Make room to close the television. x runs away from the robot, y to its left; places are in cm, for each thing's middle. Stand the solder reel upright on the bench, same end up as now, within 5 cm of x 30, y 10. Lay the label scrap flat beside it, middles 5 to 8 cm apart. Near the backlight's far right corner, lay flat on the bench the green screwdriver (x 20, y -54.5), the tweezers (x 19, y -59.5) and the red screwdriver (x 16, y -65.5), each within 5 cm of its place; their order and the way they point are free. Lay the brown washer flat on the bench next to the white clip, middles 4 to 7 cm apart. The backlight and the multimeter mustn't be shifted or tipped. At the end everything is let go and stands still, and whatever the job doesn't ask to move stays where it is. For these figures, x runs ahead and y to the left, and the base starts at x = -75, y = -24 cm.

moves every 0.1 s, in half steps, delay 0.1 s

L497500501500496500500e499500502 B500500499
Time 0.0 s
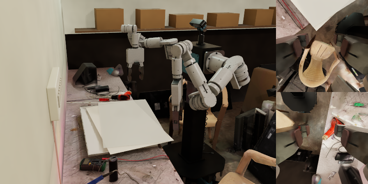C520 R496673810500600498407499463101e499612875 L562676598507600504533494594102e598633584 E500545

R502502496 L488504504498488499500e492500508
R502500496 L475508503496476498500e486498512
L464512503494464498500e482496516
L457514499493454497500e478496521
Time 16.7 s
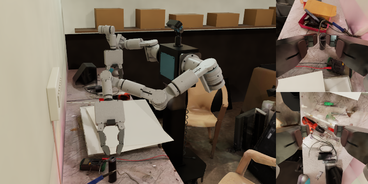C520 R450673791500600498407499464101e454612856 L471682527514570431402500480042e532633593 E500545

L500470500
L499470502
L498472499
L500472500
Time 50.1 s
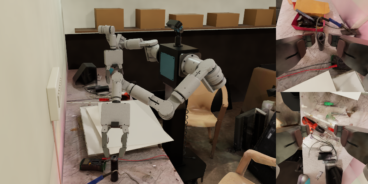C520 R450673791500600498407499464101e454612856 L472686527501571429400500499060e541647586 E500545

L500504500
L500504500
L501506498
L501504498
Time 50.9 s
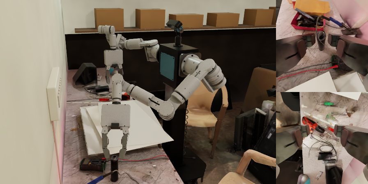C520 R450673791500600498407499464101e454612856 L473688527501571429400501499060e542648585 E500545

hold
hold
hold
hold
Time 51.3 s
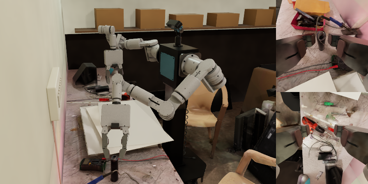C520 R450673791500600498407499464101e454612856 L472688527501571429400500499059e542648585 E500545

hold
hold
hold
hold
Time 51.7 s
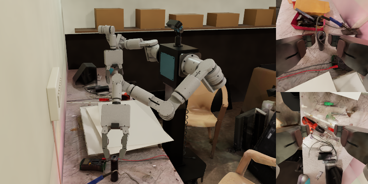C520 R450673791500600498407499464101e454612856 L472688527501570429400500499061e542648585 E500545

hold
hold
hold
L500500500500500500505
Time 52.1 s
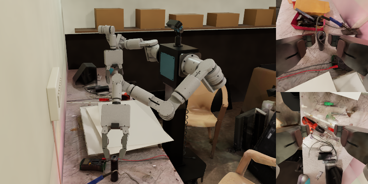C520 R450673791500600498407499464101e454612856 L472688527501570429400500499061e542648585 E500545

hold
hold
hold
L500500500502500501505
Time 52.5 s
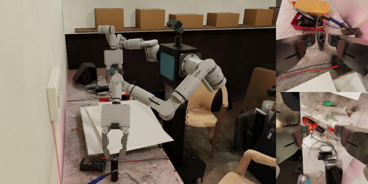C520 R450673791500600498407499464101e454612856 L472688527501570429400500499061e542648585 E500545

hold
hold
hold
L500500500500500500505
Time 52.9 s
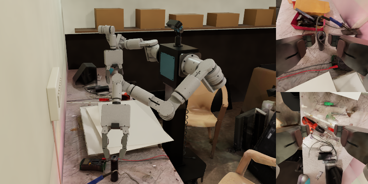C520 R450673791500600498407499464101e454612856 L473688527501571429400500499061e542648585 E500545

hold
hold
hold
hold
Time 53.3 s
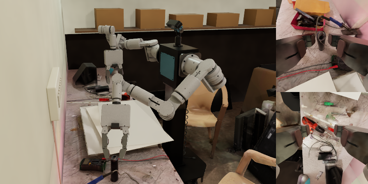C520 R450673791500600498407499464101e454612856 L472688527501571429400500499062e542648585 E500545

hold
hold
hold
hold
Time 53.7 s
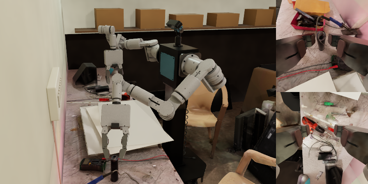C520 R450673791500600498407499464101e454612856 L472688527501571429400500499062e542648585 E500545

hold
hold
hold
hold
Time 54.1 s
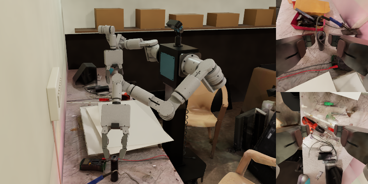C520 R450673791500600498407499464101e454612856 L472688527501571429400500499062e542648585 E500545

hold
hold
hold
hold
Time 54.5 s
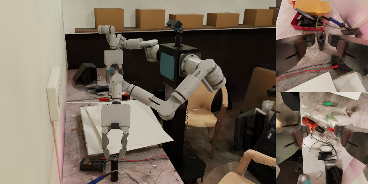C520 R450673791500600498407499464101e454612856 L472688527501571429400500499062e542648585 E500545

hold
hold
hold
hold
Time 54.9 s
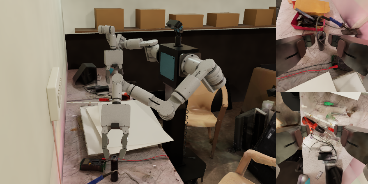C520 R450673791500600498407499464101e454612856 L472688527501571429400500499062e542648585 E500545

hold
hold
hold
hold
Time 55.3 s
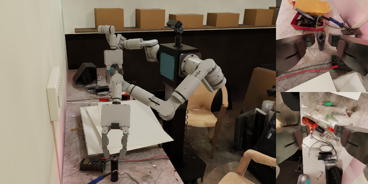C520 R450673791500600498407499464101e454612856 L472688527501571429400500499063e542648585 E500545

hold
hold
hold
L500500500500500500463
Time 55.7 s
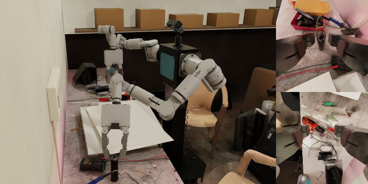C520 R450673791500600498407499464101e454612856 L472688527501571429400500499062e542648585 E500545

L500500500500500500460
L500500500500500500494
L500498500500500500509
hold
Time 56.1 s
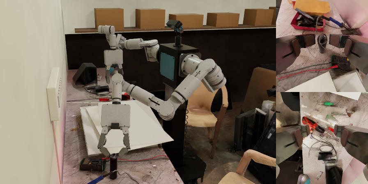C520 R450673791500600498407499464101e454612856 L472688527501571429400500499023e542648585 E500545

hold
L500500500500500500507
hold
hold
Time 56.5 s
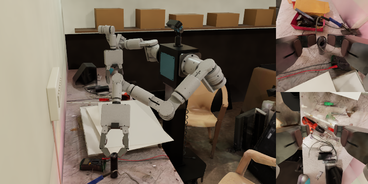C520 R450673791500600498407499464101e454612856 L472687527500570429400500499023e542648585 E500545

hold
hold
L500500500500500500505
hold
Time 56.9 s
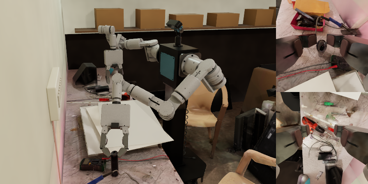C520 R450673791500600498407499464101e454612856 L472687527500570429400500499023e542648585 E500545

hold
hold
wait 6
L500500500500500500538
L500500500500500500538
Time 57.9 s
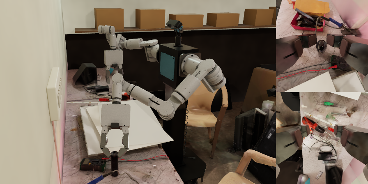C520 R450673791500600498407499464101e454612856 L472687527500570429400500499036e542648585 E500545

L500500500500500500511
hold
hold
hold
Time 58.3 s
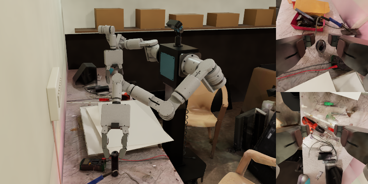C520 R450673791500600498407499464101e454612856 L472687527500570429400500499059e542648585 E500545

hold
hold
hold
hold
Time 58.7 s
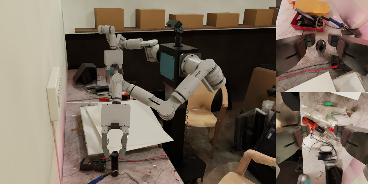C520 R450673791500600498407499464101e454612856 L472687527500570429400500499057e542648585 E500545

hold
hold
hold
hold
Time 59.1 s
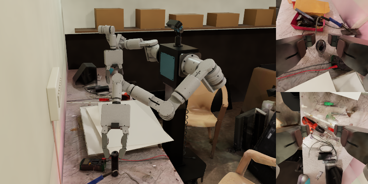C520 R450673791500600498407499464101e454612856 L472687527500570429400500499059e542648585 E500545

hold
hold
hold
L500498500500500500505
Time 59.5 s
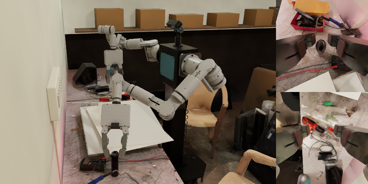C520 R450673791500600498407499464101e454612856 L472687527500570429400500499059e542648585 E500545

hold
hold
hold
hold
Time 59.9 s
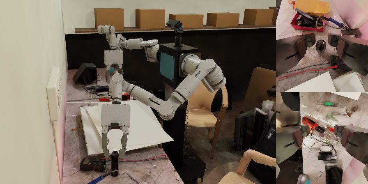C520 R450673791500600498407499464101e454612856 L472687527500570429400500499059e542648585 E500545

hold
hold
hold
hold
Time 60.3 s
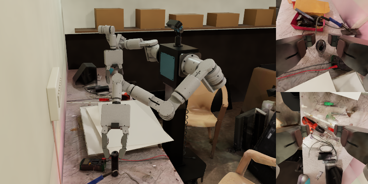C520 R450673791500600498407499464101e454612856 L472687527500570429400500499059e542648585 E500545

hold
hold
hold
hold
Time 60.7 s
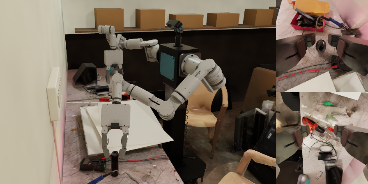C520 R450673791500600498407499464101e454612856 L472687527500570429400500499060e542648585 E500545

hold
hold
hold
hold
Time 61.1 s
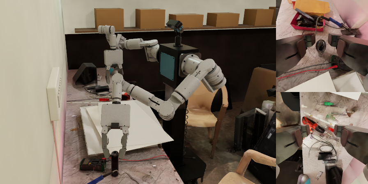C520 R450673791500600498407499464101e454612856 L472687527500570429400500499059e542648585 E500545

hold
hold
hold
hold
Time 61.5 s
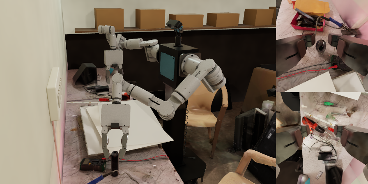C520 R450673791500600498407499464101e454612856 L472687527500570429400500499060e542648585 E500545

hold
hold
hold
hold
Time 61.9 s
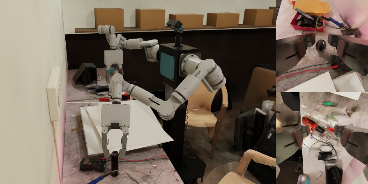C520 R450673791500600498407499464101e454612856 L472687527500570429400500499060e542648585 E500545

hold
hold
hold
hold
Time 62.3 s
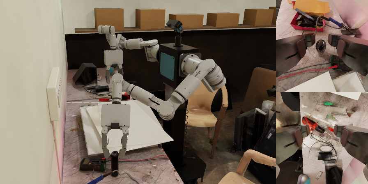C520 R450673791500600498407499464101e454612856 L472687527500570429400500499060e542648585 E500545

hold
hold
L501498509500500500505
L500494515
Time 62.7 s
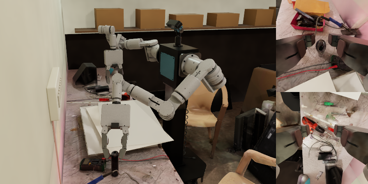C520 R450673791500600498407499464101e454612856 L473687527501570429400500499061e542648585 E500545

L500494515
L499494517
L500496515500500500505
L498498514
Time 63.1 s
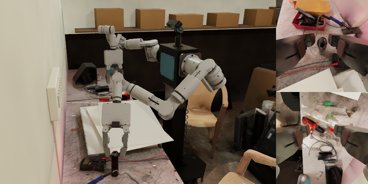C520 R450673791500600498407499464101e453612856 L473687530501571429400501499061e541648587 E500545

L499498513
L500498511
L500498511
L501498509
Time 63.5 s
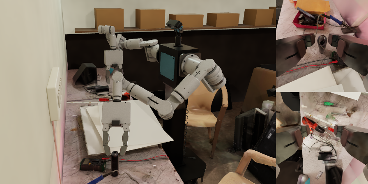C520 R450673791500600498407499464101e453612856 L473686532501571429400501499061e540648588 E500545

L501498509
L500500504
L498500504
L500500506
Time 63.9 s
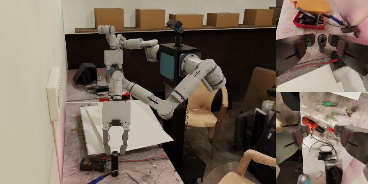C520 R450673791500600498407499464101e453612856 L473686534501571429400501499061e540648589 E500545

L500500506
L500500504
L500502504
L500502504
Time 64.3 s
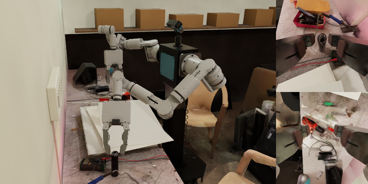C520 R450673791500600498407499464101e453612856 L473686535501571429400500499061e540648589 E500545

L500500504
L500500506
L500500506
L500500504
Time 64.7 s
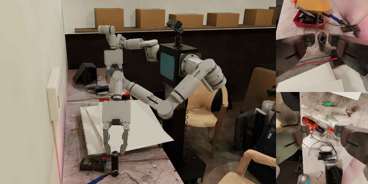C520 R450673791500600498407499464101e453612856 L473686536501571429400500499061e539648590 E500545

L500500504
L500500504
L500500504
L499500502
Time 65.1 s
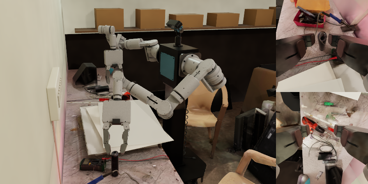C520 R450673791500600498407499464101e453612856 L473686537501571429400500499060e539649590 E500545

hold
hold
hold
hold
